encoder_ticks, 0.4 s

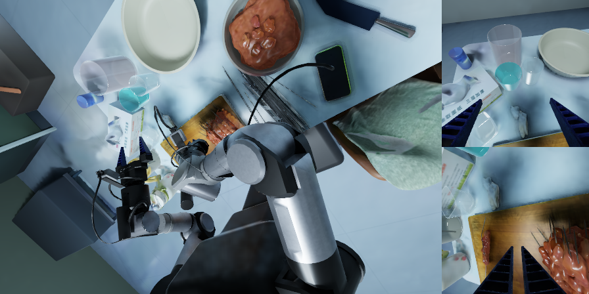R joints -83 -31 88 -110 -47 57 31, 315 101 118, 31 39 -87, -10 -89 -44, 14. L joints -9 9 8 -139 14 83 93, 443 230 240, 83 -10 -56, -13 -99 -2, 103. Camera 392 -399 787, -19 51 -84, -60 -74 -32
1099,1692,3045,792,1518,2691,2397,14,1949,2146,2143,470,2203,2998,3106,103

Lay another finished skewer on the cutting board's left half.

1066,1595,3079,690,1489,2711,2331,14,1949,2146,2143,470,2203,2998,3106,103
